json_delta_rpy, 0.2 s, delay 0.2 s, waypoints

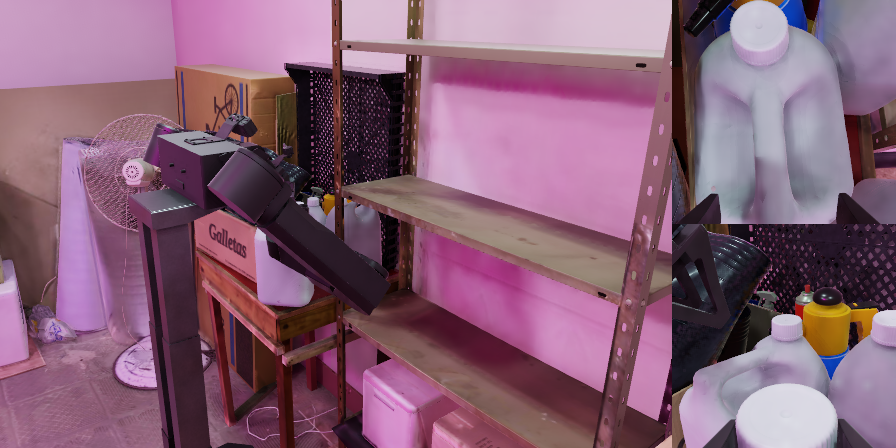R 322 122 326, 70 71 -1, 71 -70 0, 38. L 375 280 331, 61 -3 -79, -4 -100 1, 47. Camera -502 -1208 848, 55 76 -34, 81 -59 0

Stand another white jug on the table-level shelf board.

{"right": {"position": {"x": 6.8, "y": -153.8, "z": 5.5}, "rotation": {"roll": 0.2, "pitch": -0.5, "yaw": -12.8}, "grip": 0.00}, "left": {"position": {"x": 22.5, "y": 4.0, "z": -51.7}, "rotation": {"roll": 0.1, "pitch": 0.1, "yaw": 0.2}}}
